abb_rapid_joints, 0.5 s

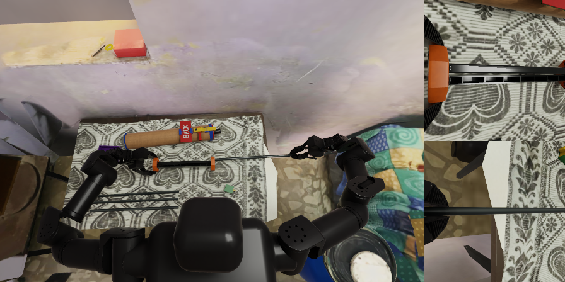R joints -59 -66 89 -48 -38 -37 75, 399 -440 33, -1 62 -78, 100 1 0, 12. L joints -15 67 -30 -104 11 13 -67, 375 268 31, -1 -56 -83, -100 2 0, 68. Camera 72 -13 1153, 35 -1 -94, -4 -100 -1
T_ROB_R: MoveAbsJ [-58.9,-66.4,88.7,-48.0,-37.9,-37.1,74.8], vmax, fine, tool0;
T_ROB_R: g_MoveTo 11.6;
T_ROB_L: MoveAbsJ [-15.1,67.5,-29.8,-104.2,11.5,12.7,-66.9], vmax, fine, tool0;
T_ROB_L: g_MoveTo 68.4;

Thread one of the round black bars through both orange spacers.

T_ROB_R: MoveAbsJ [-58.9,-66.5,88.7,-48.0,-37.8,-37.0,74.8], vmax, fine, tool0;
T_ROB_R: g_MoveTo 0.0;
T_ROB_L: MoveAbsJ [-15.9,65.9,-30.9,-107.2,10.6,16.3,-66.0], vmax, fine, tool0;
T_ROB_L: g_MoveTo 51.7;
